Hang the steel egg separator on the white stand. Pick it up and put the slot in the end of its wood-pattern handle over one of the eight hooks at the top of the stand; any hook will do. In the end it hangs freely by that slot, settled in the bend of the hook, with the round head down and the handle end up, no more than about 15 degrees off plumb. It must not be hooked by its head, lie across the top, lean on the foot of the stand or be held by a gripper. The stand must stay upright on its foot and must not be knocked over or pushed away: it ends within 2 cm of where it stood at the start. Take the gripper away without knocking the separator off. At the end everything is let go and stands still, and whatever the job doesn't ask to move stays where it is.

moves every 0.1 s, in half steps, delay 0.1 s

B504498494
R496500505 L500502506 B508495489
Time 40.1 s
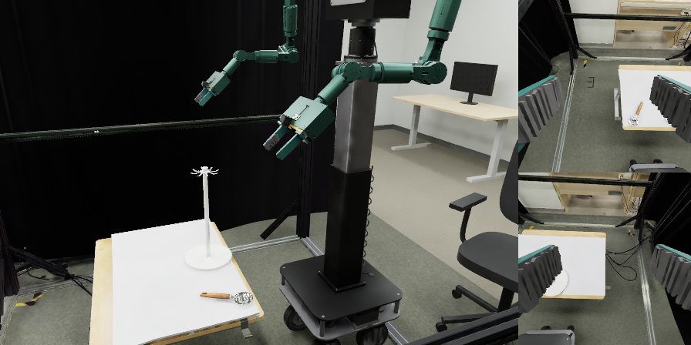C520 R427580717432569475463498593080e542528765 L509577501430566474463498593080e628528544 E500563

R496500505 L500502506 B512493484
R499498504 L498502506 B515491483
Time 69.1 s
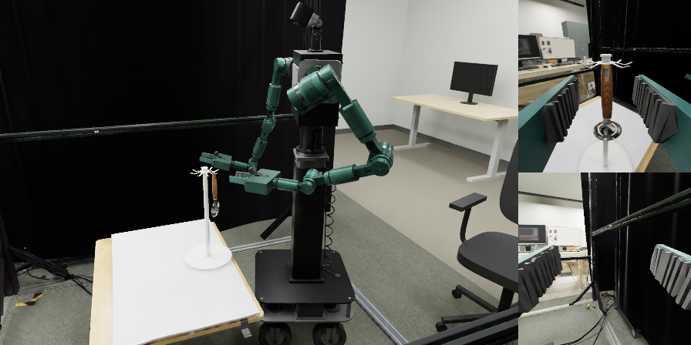C520 R415672791403475500500500600080e513626787 L474636613408500540540500592048e603606560 E500563

hold
hold
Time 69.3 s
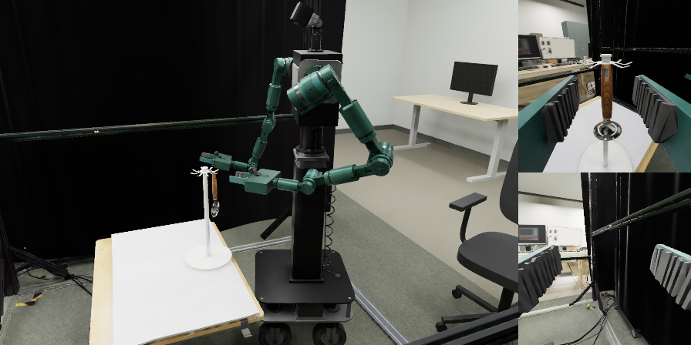C520 R415672791403475500500500600080e513626787 L474636613408500540540500592048e603606560 E500563

hold
hold
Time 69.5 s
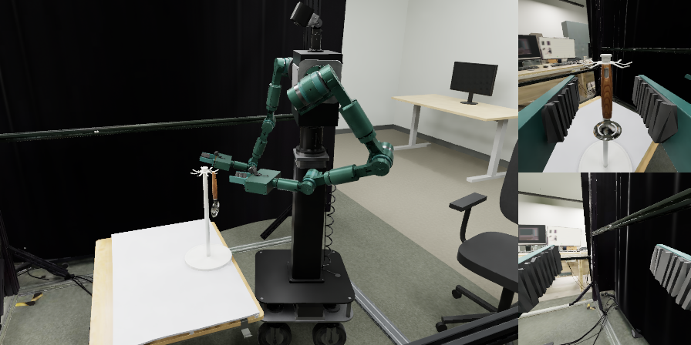C520 R415672791403475500500500600080e513626787 L474636613408500540540500592048e603606560 E500563

hold
hold
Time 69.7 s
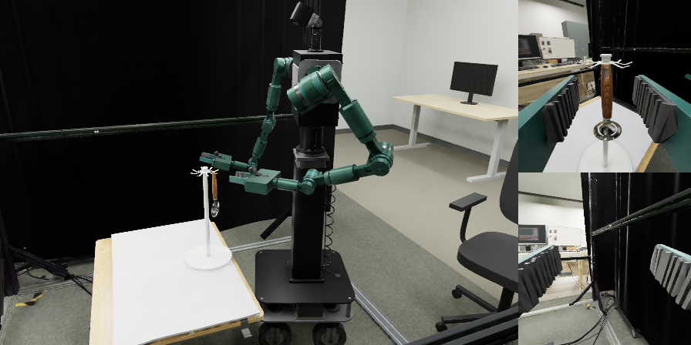C520 R415672791403475500500500600080e513626787 L474636613408500540540500592048e603606560 E500563

hold
hold
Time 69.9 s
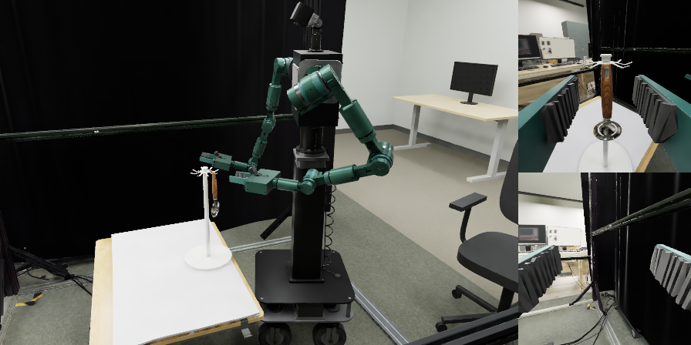C520 R415672791403475500500500600080e513626787 L474636613408500540540500592048e603606560 E500563

hold
hold
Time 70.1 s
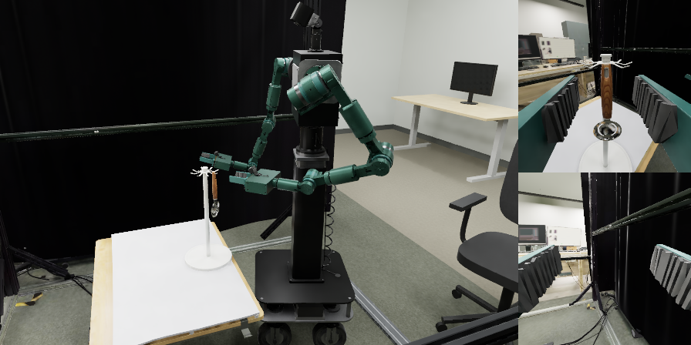C520 R415672791403475500500500600080e513626787 L474637613408500540540500592048e603606560 E500563

done
